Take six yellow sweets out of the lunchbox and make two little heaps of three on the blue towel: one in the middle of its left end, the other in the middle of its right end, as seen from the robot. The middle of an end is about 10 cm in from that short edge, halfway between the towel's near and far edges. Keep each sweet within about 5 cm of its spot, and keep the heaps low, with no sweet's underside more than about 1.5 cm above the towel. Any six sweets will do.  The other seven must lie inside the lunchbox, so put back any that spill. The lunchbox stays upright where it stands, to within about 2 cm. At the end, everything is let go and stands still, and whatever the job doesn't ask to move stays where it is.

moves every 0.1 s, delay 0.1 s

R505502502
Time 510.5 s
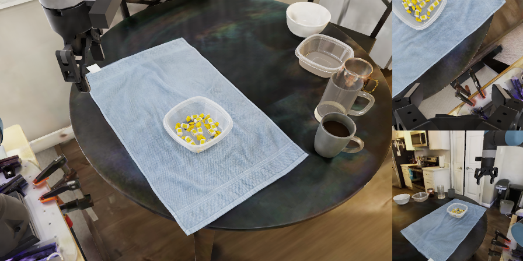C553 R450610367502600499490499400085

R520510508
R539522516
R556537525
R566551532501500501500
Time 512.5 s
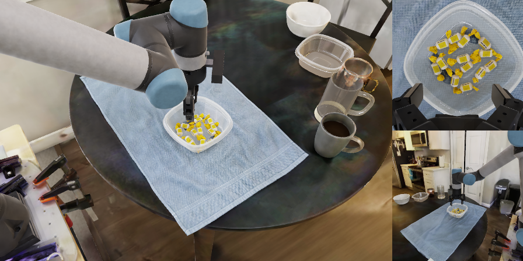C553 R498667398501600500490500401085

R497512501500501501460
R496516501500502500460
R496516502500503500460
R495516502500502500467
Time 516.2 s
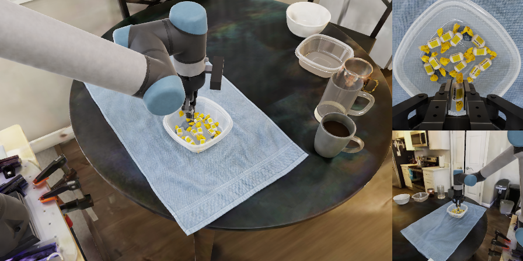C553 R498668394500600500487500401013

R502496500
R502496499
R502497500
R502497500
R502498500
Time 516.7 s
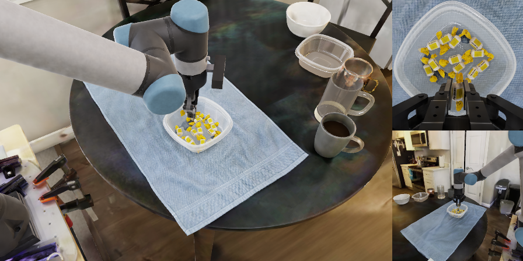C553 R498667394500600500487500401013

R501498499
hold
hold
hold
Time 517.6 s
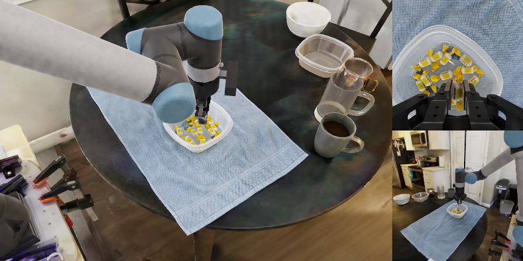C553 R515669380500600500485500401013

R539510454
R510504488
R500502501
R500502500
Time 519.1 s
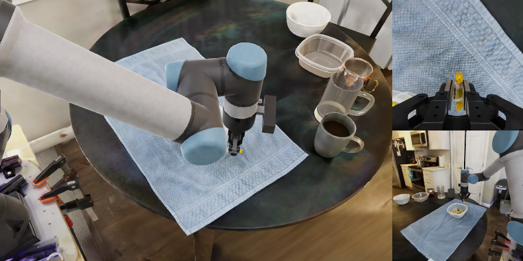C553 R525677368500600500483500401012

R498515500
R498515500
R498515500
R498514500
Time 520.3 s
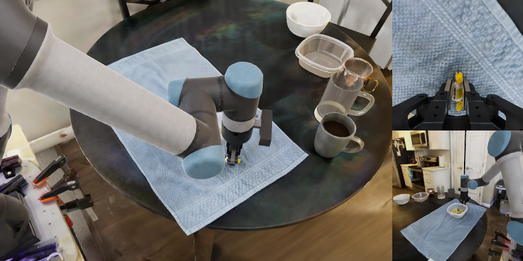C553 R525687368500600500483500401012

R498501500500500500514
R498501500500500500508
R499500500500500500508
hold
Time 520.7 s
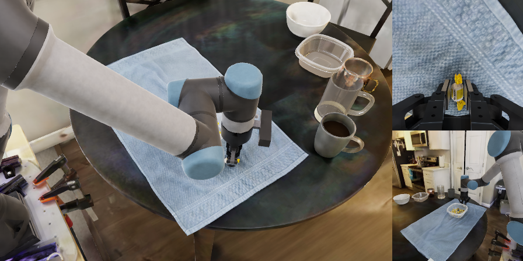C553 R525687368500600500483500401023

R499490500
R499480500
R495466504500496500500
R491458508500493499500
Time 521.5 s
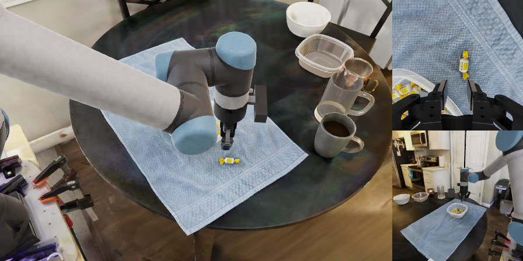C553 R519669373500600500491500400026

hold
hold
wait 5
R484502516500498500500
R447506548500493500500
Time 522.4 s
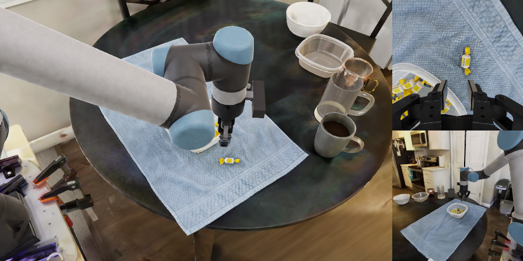C553 R518669374500600500492500400026

R411510572500488500500
R414510563500488500500
R452505532500493500500
R487502509
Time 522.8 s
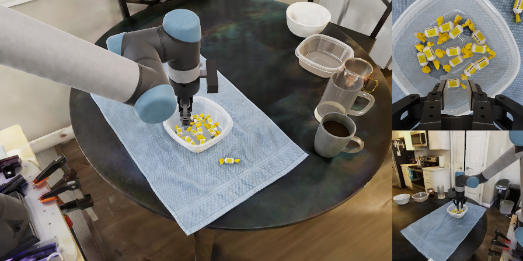C553 R490672394500600500505500400026

hold
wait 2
R500505500
R500510500
R499514500
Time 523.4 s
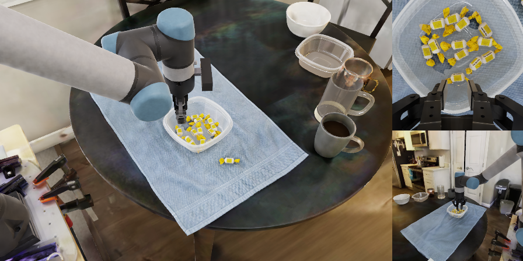C553 R491673394500600500505500400026

R499515500
R499515500
R499515500
R498515500
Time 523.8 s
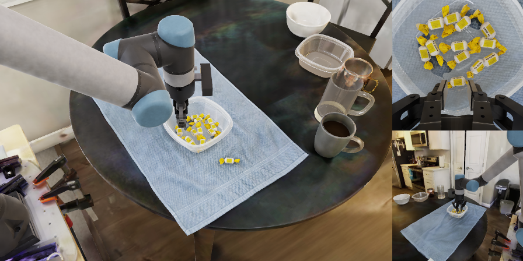C553 R491678394500600500505500400026

R498516500
R498516500
R498516500
R498514500
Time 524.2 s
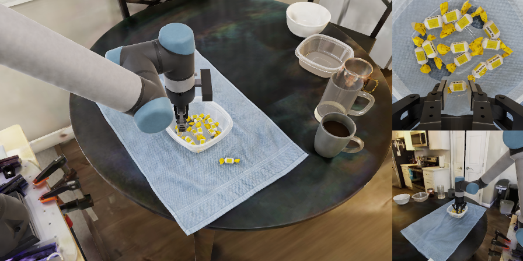C553 R491683394500600500505500400026

R498514500
R498512500
R497511500
R497508500
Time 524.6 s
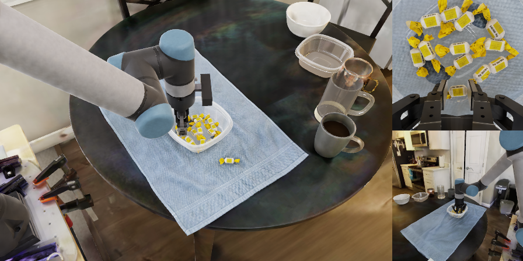C553 R491686394500600500505500400026

R498508500
R498506500
R498505500
R498504500
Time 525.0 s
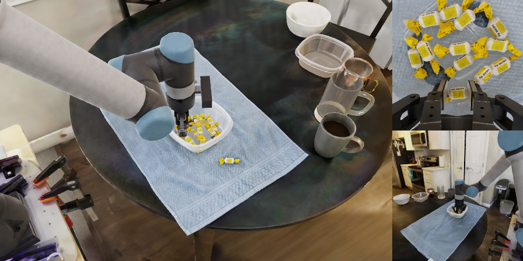C553 R491687394500600500505500400026

R498504500
R498503500
R499502500
R499501500500500500473
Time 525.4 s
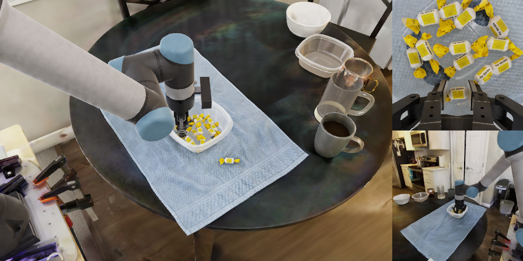C553 R490688394500600500505500400026

R499501500500500500473
R500500500500500500473
R500499500500500500479
R500492500500500500479
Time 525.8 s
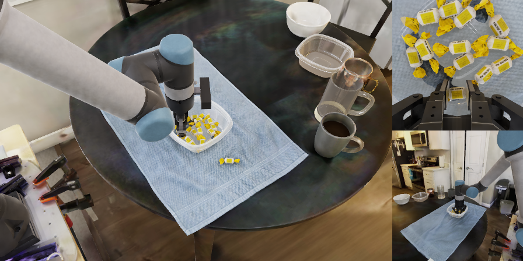C553 R490688394500600500505500400021

R500485500500500500479
R501472500500496500490
R501463500500492499490
R508458495501490499490
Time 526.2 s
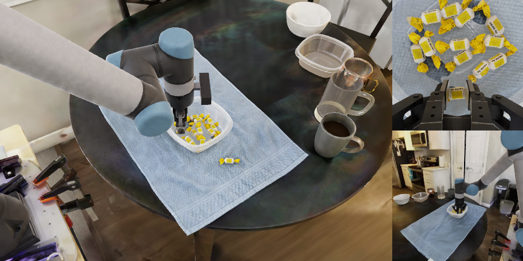C553 R490681394499600499509500400021

R513459490501492499490
R517467487500496500490
R515473488
R510485492
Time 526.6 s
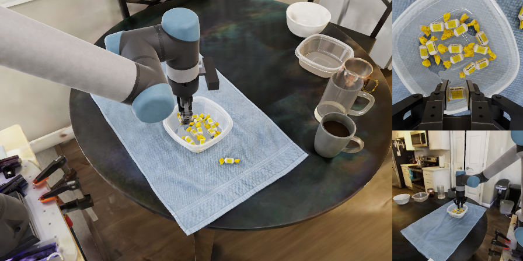C553 R494669391499600499516500401021

R506492496
R502497499
R502497499
R502497499
R502498499
R501498500
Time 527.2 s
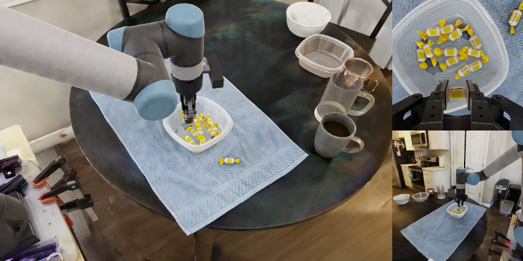C553 R495667390499600500516500401021

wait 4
R523502486500506499490
R570509452500519499490
R609517414500531500490
R579515433500523501490
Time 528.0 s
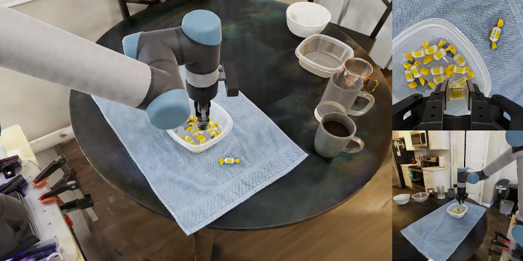C553 R521670371500600500492500400021

R550513449500516501490
R517507481500506500490
R513506485500505500490
R499503500
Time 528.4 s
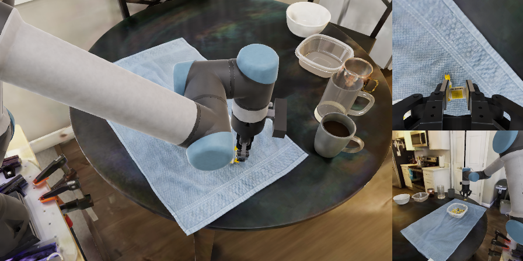C553 R529672363501600500482500402021

R499502500
R499502500
R499502500
R499502500
R499502500
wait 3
R499506500
R500512500
R500516500
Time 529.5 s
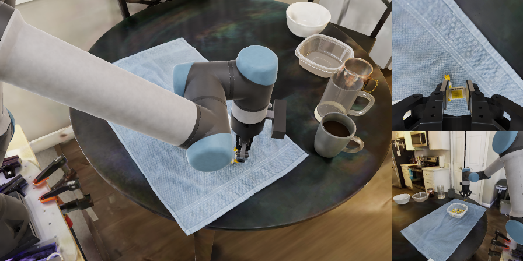C553 R529674363500600500482500402021

R500516500
R499515500
R499515500
R500515500
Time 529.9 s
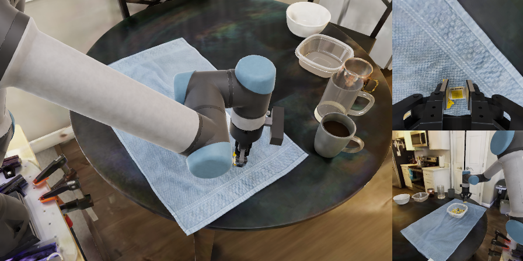C553 R529680363500600500482500402021

R500515500
R500514500
R499514500
R499511500
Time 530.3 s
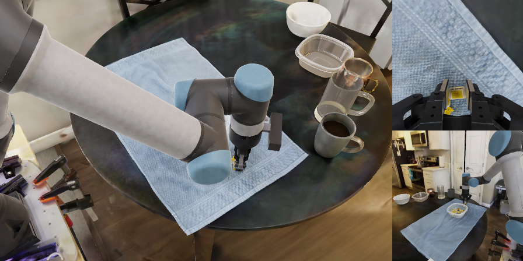C553 R529685363500600500482500402021

R499509500
R500506500
R500505500
R500502500
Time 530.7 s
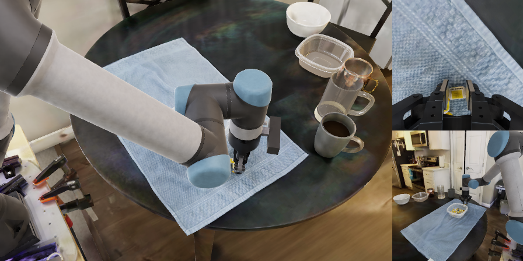C553 R529687363500600500482500402021

hold
R500500500500500500514
R500500500500500500512
R500500500500500500512
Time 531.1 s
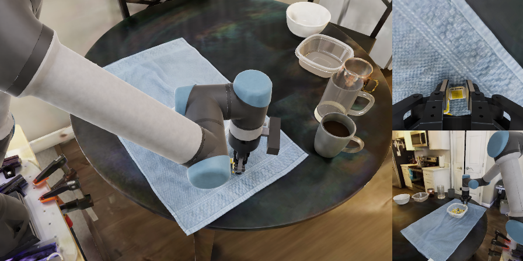C553 R529687363500600500482500402025

R500500500500500500508
R500490500
R500480500
R497465505500493500500
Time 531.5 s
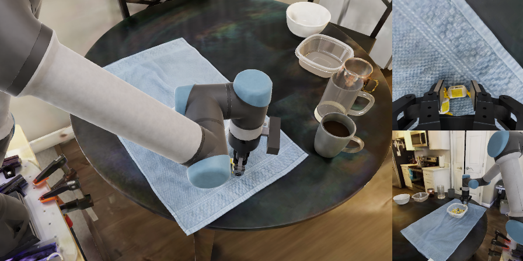C553 R529685363500600500482500402033

R494457510501486500500
R490458516501480499500
R489464519500479499500
R493478513500486499500
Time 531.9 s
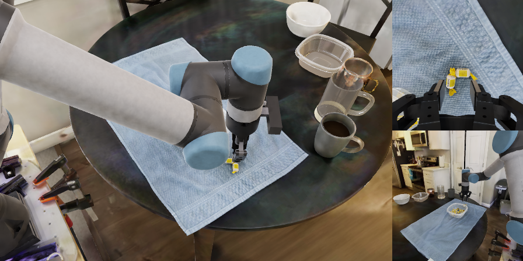C553 R525672367499600500503500400033

R497488506500494499500
R501496501
R501496501
R501497500
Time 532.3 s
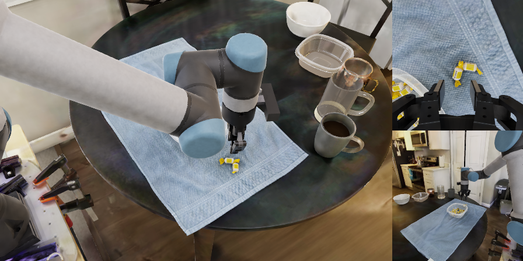C553 R524670369500600500508500400033

R501497500
R501498500
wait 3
R495500509500496500500
R482503530500485500500
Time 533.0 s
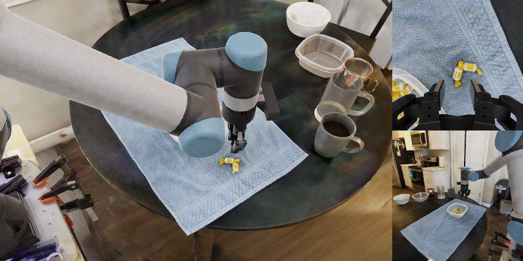C553 R523669371500600500511500401033

R465506554500471500500
R452509566500463500500
R450508562500464500500
R462507543500475500500
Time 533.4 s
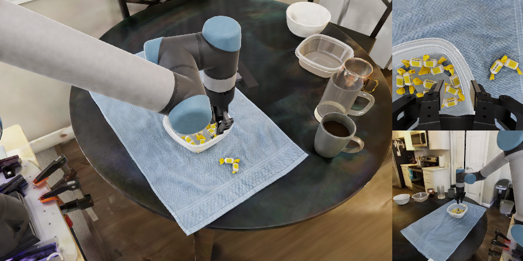C553 R509671390500600500547500412033

R481504520500488500500
R494502505500497501500
R498501500
hold
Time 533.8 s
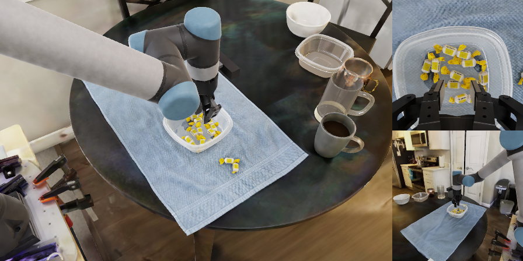C553 R505672395500600500556500417033

hold
hold
R499507500
R499512500
R499517500
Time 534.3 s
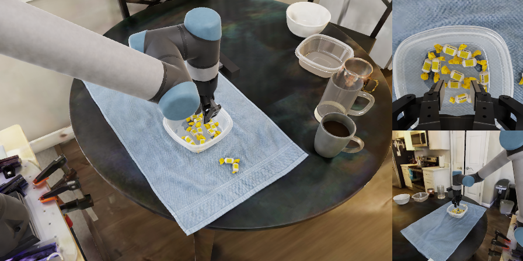C553 R505674395500600500556500417033

R499518499
R499519499
R498519499
R498519500
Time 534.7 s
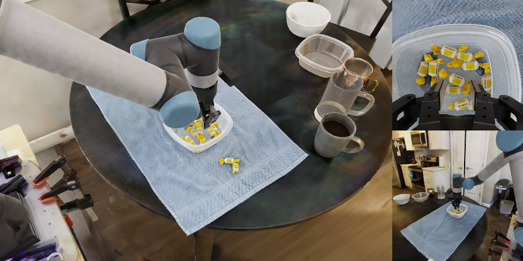C553 R505679395500600500556500417033

R498519500
R499517500
R498514500
R498512500
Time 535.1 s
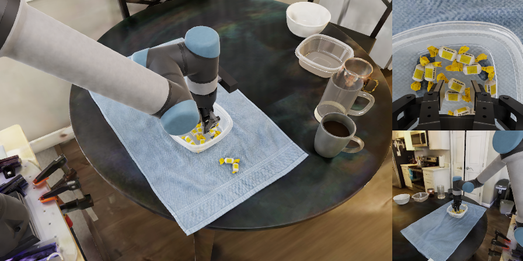C553 R505685395500600501556500417033

R498511500
R499509500
R499508500
R498506499
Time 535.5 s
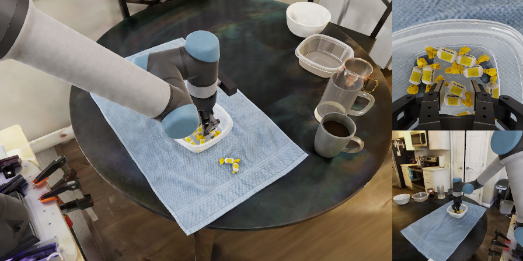C553 R505687395500600500556500417033

R498505499
R498504500
R499503500
R499503500
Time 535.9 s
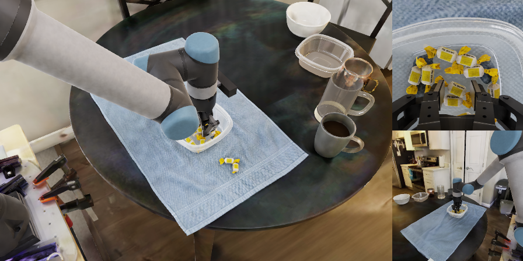C553 R504688395500600500556500417033

R500502500
R500502500500500500467
R500501500500500500467
R500500500500500500467
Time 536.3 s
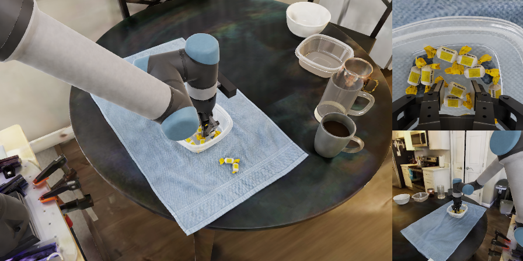C553 R504688395500600500556500417020

R500500500500500500479
R500488500500500500479
R500477500500500500479
R502460497500492500490
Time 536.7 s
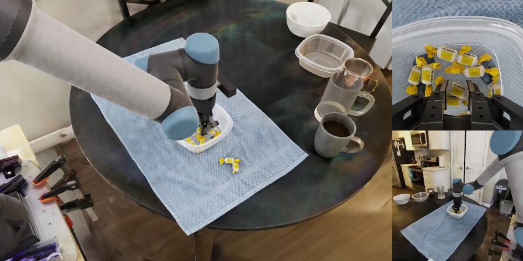C553 R504685395499600500556501417021

R505452494500485499490
R510452486500486499490
R514459480500492499490
R511476484
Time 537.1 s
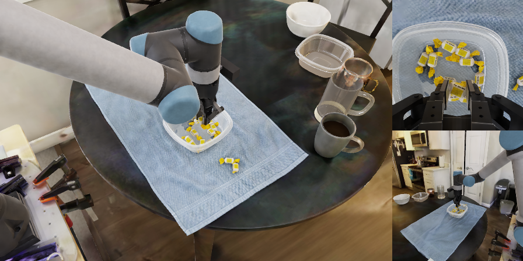C553 R506670390499600500568501426021

R506488493
R501497500
R501497500
R501498500
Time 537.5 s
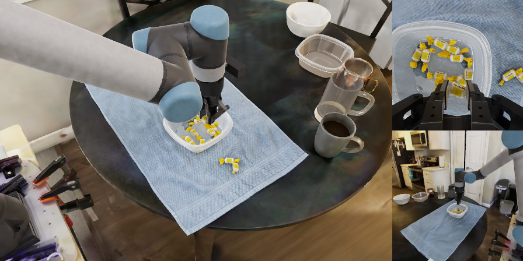C553 R508667389500600500568500427021

hold
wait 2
R510502483
R529510444
R543517407
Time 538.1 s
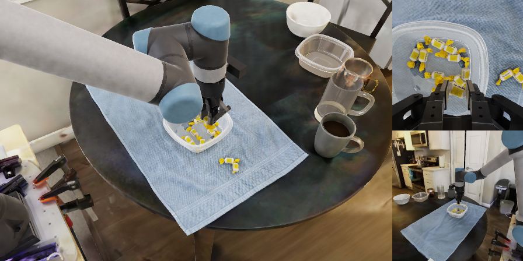C553 R512668382500600500568500427021

R536518411
R516511451
R502506487
R498504500
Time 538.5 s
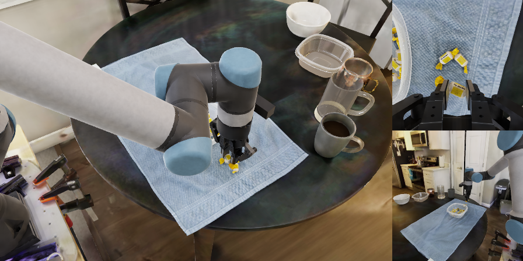C553 R522671360501600500568500427021

R498504500
R498504500
R498503500
R499502500
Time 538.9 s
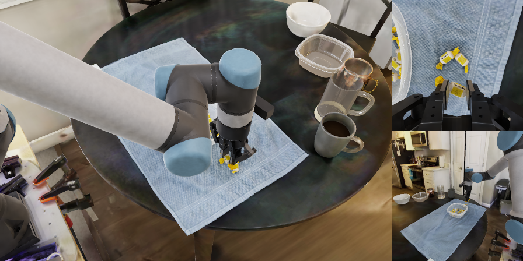C553 R521672360500600500568500427021

hold
hold
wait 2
R500505500
R500511500
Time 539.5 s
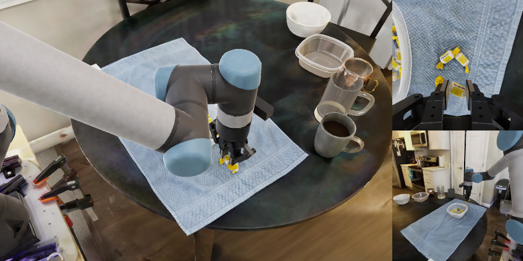C553 R521673360500600500568500427021

R500515500
R500515500
R500515500
R499516500
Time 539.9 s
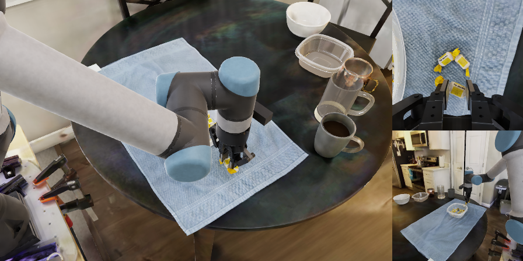C553 R521678360500600500568500427021

R499516500
R499515500
R500514500
R500513500
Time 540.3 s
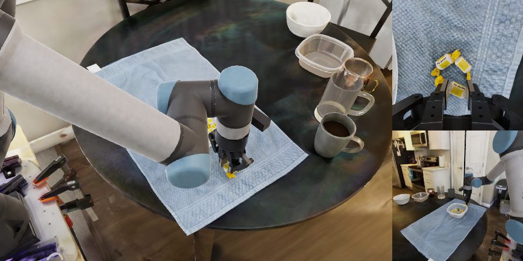C553 R521684360500600500568500427021

R500511500
R499509500
R499506500
R499504500
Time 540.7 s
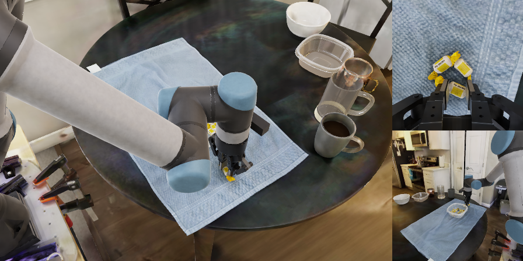C553 R521687360500600500568500427021

R500502500
hold
R500501500500501500514
R500500500500501500511
